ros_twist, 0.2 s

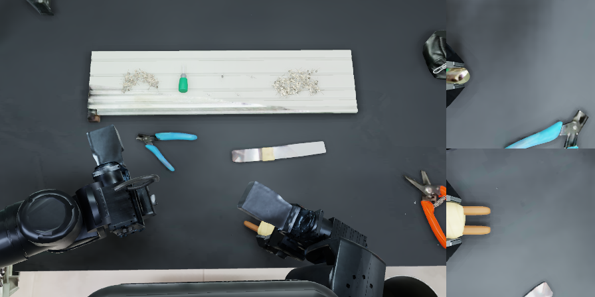R 247 -117 17, 17 30 -94, 88 -48 0, 40. L 279 134 15, 5 1 -100, 32 -95 1, 18. Camera 149 -4 863, 29 -3 -96, -1 -100 3

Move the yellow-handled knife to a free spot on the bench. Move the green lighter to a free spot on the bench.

right_twist: {linear: {x: 0.006, y: 0.000, z: 0.004}, angular: {x: 0.00, y: 0.00, z: 0.00}}
right_gripper: {position: 0.000}
left_twist: {linear: {x: -0.001, y: 0.002, z: -0.001}, angular: {x: 0.02, y: 0.00, z: -0.01}}
left_gripper: {position: 0.000}
